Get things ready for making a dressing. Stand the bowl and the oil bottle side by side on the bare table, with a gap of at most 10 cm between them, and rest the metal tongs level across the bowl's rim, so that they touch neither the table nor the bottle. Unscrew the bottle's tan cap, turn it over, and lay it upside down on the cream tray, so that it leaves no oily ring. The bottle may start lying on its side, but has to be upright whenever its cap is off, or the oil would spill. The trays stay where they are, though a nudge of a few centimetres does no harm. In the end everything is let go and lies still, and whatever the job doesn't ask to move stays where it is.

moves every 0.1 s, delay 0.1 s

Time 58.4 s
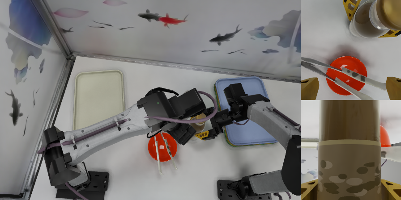C566 R544692307416552486519505402057 L525670301532594512566488425072

R501503499 L515477509509542491500
R501504499 L516480508509542491500
R501503499 L516486507508542493500
R501503499 L517490507508542494500
R501503499 L517496507507542494500
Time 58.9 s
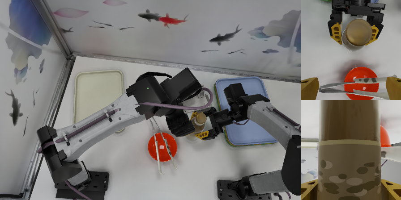C566 R544692307416552486519505402057 L530659306547588505523493403072

R501503499 L518497508507542494500
R501503499 L518496507507542493500
R501503499 L518496507508543492500
R501503499 L518501505506536492500
R501504499 L518506504505530492500
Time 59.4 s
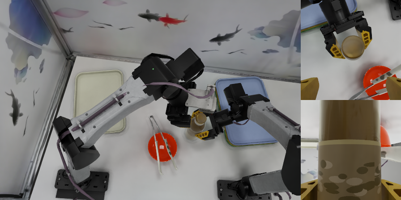C566 R544692307416552486519505402057 L534655310551586490476503403072

R501503499 L516512501502520495500
R501503499 L513514499499512497500
R501503499 L509512500498507498500
R501503499 L508510500497505499500
R501503499 L507511500496504499500
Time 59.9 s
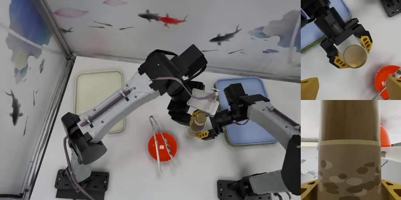C566 R544692307416552486519505402057 L538655310552584485459510409072

R501504499 L507511500496503500500
R501503499 L506511500496503500500
R501503499 L506511501496502500500
R501503499 L506510501496502500500
R501503499 L506511500496502500500
R501503499 L506510500496502500500
R501503499 L506510500496502500500
R501503499 L506511501496502500500
R501503499 L506511501496502500500
R501503499 L506511501496502500500
R501504499 L506511500496502500500
R501503499 L506511500496502500500
R501503499 L505509501497502500500
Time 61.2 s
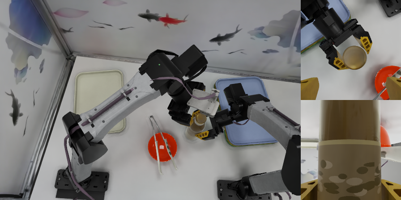C566 R544692307416552486519505402057 L538656310552584484458509410072

R501503499 L504508500497502499500
R501503499 L504507501498502499500
R501503499 L504508501497502500500
R501503499 L503508500497502500500
R501503499 L503508500497501500500
